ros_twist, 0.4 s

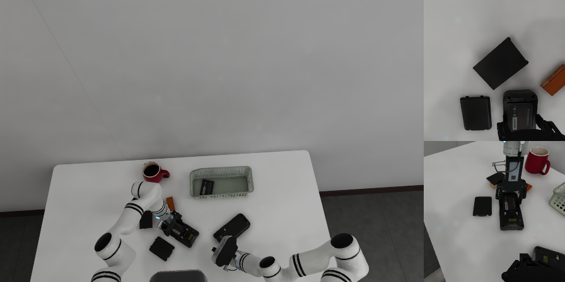R 259 -35 91, 33 48 -82, 83 -56 0, 0. L 366 127 31, -13 -21 -97, 84 -55 1, 60. Camera 71 -19 1275, 49 -1 -87, -3 -100 0

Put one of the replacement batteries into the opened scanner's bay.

right_twist: {linear: {x: 0.000, y: 0.000, z: 0.000}, angular: {x: 0.00, y: 0.00, z: 0.00}}
right_gripper: {position: 0.000}
left_twist: {linear: {x: 0.000, y: 0.001, z: 0.010}, angular: {x: 0.00, y: 0.00, z: 0.00}}
left_gripper: {position: 0.062}
